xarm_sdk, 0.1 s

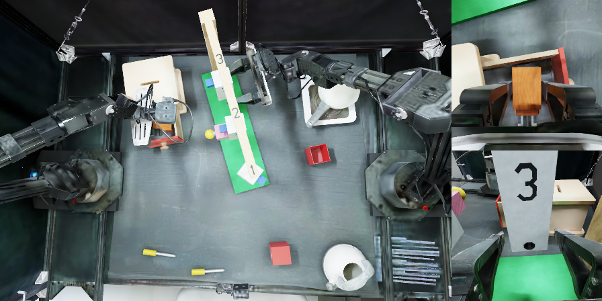R 254 40 132, -29 95 -11, 96 29 -2, 63. L 168 229 87, 0 -34 -94, -100 -1 0, 36. Camera 3 2 851, 11 5 -99, 1 -100 -5
right.set_servo_cartesian([254.1, 39.8, 132.3, -169.3, -83.3, 96.1])
right.set_gripper_position(829)
left.set_servo_cartesian([167.6, 229.1, 86.6, -179.9, -20.1, -89.6])
left.set_gripper_position(464)

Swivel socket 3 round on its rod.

right.set_servo_cartesian([254.4, 41.9, 135.7, -168.8, -83.4, 95.7])
right.set_gripper_position(463)
left.set_servo_cartesian([164.8, 232.0, 83.8, -180.4, -19.6, -89.4])
left.set_gripper_position(343)
